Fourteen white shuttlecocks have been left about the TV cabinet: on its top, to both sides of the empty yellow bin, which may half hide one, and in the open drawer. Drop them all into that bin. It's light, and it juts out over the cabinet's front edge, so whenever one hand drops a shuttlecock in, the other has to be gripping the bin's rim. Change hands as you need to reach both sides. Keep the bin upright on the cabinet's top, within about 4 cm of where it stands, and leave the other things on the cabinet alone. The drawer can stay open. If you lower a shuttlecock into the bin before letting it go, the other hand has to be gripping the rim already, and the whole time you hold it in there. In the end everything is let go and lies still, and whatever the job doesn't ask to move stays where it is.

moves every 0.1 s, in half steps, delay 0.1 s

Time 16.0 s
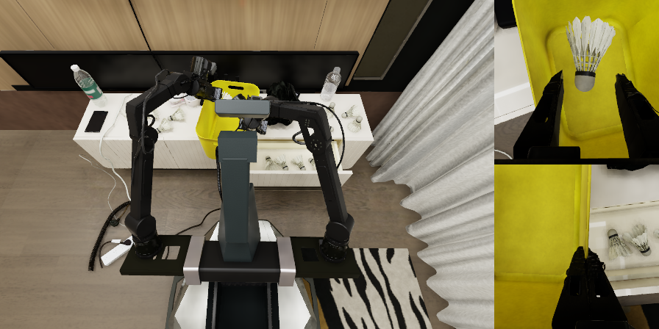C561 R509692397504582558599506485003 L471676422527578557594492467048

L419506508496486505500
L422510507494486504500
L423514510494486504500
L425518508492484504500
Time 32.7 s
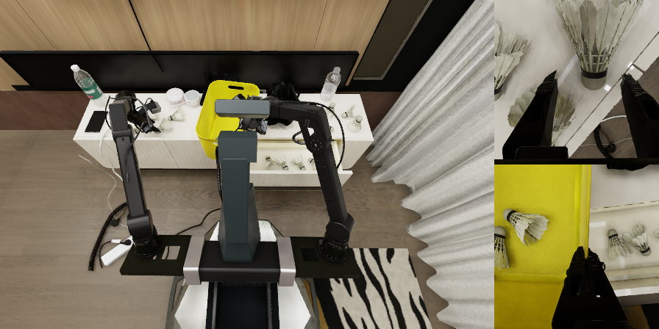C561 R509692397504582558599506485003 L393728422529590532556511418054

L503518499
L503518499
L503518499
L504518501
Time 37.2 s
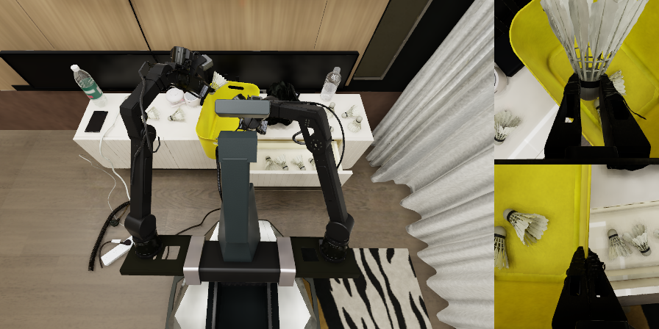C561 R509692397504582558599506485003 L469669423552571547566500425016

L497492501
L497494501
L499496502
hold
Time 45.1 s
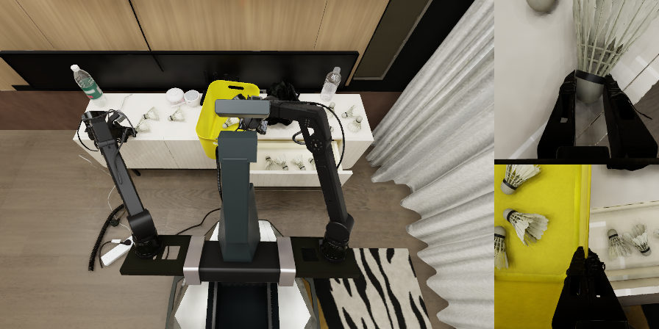C561 R509692397504582558599506485003 L366734422554564555572499431023

L537412515501502503490
L557392524502504505490
L578392524501506504490
L588402519499506504490
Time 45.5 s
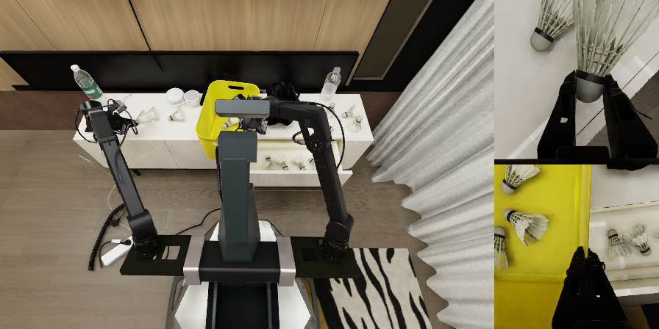C561 R509692397504582558599506485003 L374719424553565554571500430023

L593412513497506501490
L597416508499506502490
L599420502499506502490
L602422499499506502490
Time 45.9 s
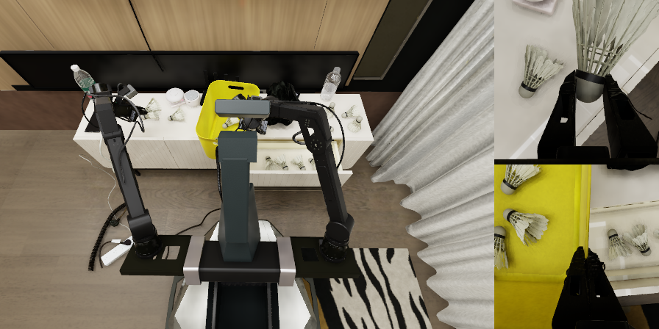C561 R509692397504582558599506485003 L391702427554567551569500428023

L601430494499504502490
L601436490499504502490
L588448490
L577456490502504501490
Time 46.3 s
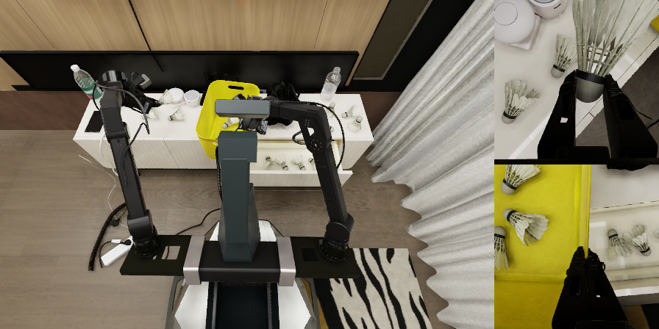C561 R509692397504582558599506485003 L410690426554569549568499426023

L570468492
L572470493
L576474494
L577476497
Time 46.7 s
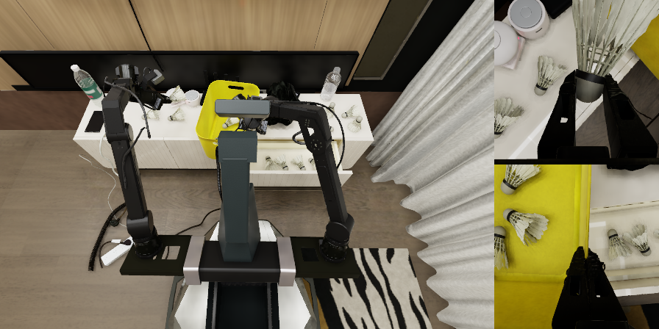C561 R509692397504582558599506485003 L424684424553569548567500426023

L578482501503504499490
L576486505505504498490
L577492509
L578492512503500497490
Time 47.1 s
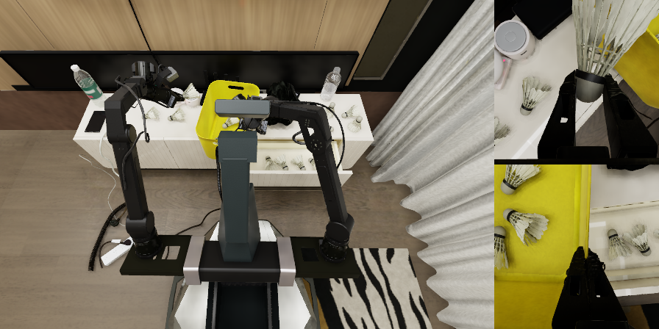C561 R509692397504582558599506485003 L438682425554569549567500426023

L576492513
L569492515503502497490
L564494516503502497490
L558492516
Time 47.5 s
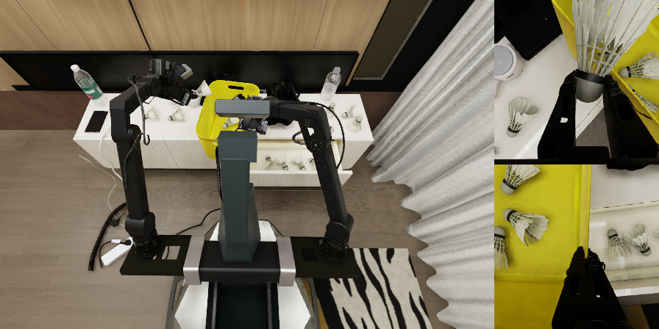C561 R509692397504582558599506485003 L451680427555567550567500426023

L555488512503500497490
L546486507
L540486505
L535486503
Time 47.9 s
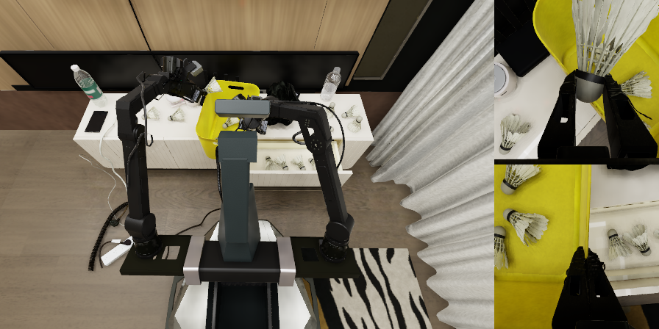C561 R509692397504582558599506485003 L461677429555566551568500426023

L531486502
L542476500501500498490
L556464498
L542472495
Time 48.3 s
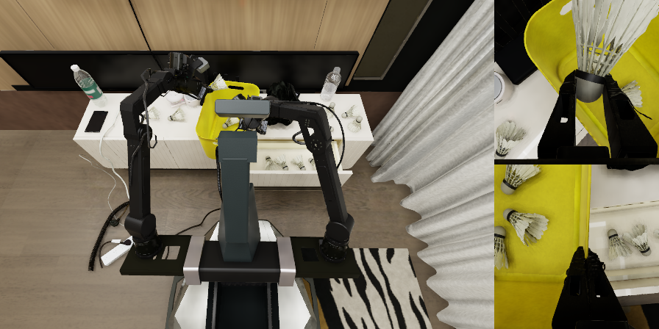C561 R509692397504582558599506485003 L468673430555566552568500427023

L518486498
L499502502
L497504501
L497504501
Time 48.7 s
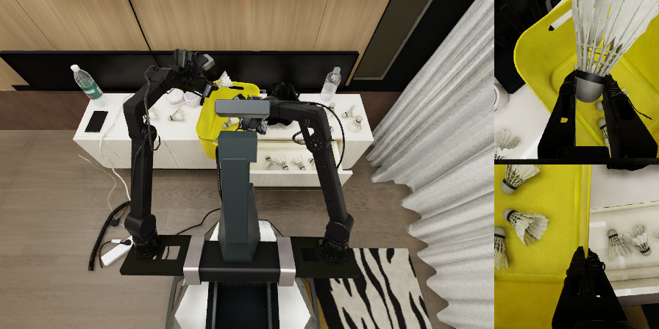C561 R509692397504582558599506485003 L472670429557564551567500426023

L497504501
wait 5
L489502502500500500533
L476502502502500501533
L453508507501500504526
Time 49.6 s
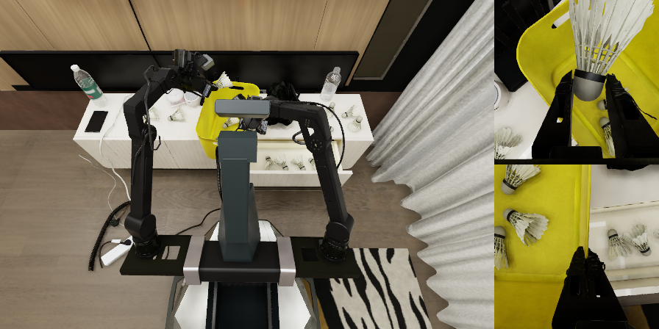C561 R509692397504582558599506485003 L470672430556565551568500426037

L438510508502504507507
L428516512502504507500
L427522509501502509500
L429530510501502511500
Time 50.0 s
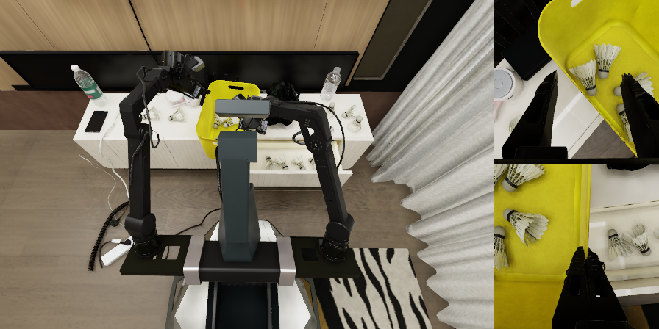C561 R509692397504582558599506485003 L459675431554567550566504425054

L433532511501504509500
L437534512499504508500
L439544513499504508500
L440548514499504508500
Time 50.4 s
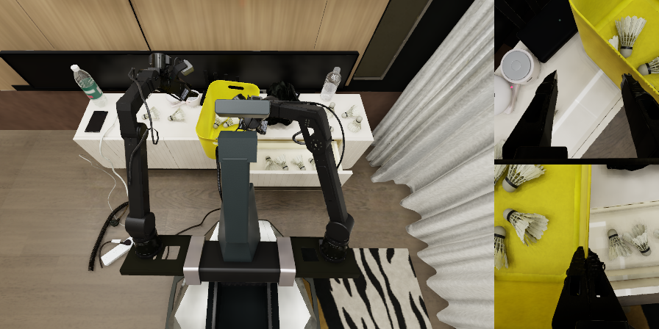C561 R509692397504582558599506485003 L446681433551571549563508423054

L440542514500504506500
L442544516502504507500
L442546516502502507500
L444546515502502505500
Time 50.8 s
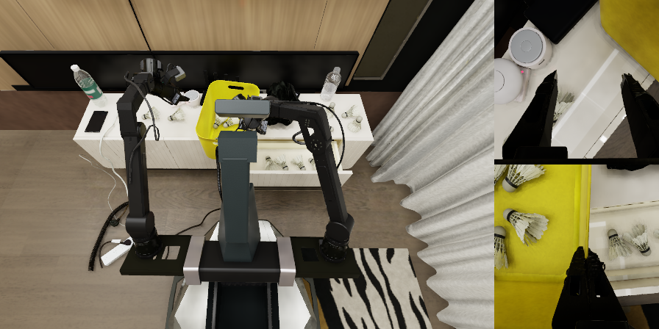C561 R509692397504582558599506485003 L435690436549573548560512421054

L444548515502504505500
L444552515502504505500
L446552515502502505500
L446550515502502505500
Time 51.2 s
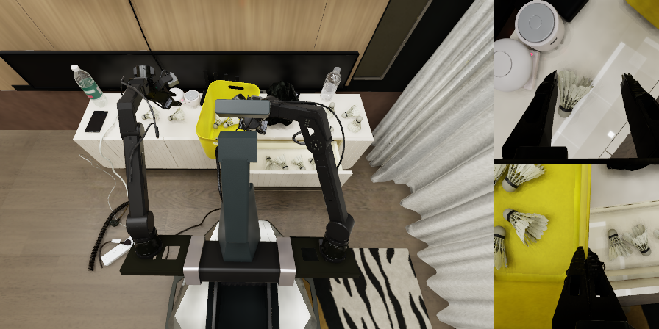C561 R509692397504582558599506485003 L423701439547575547558515420054

L449550514505504504500
L467534510
L475526506
L478522507503502503500
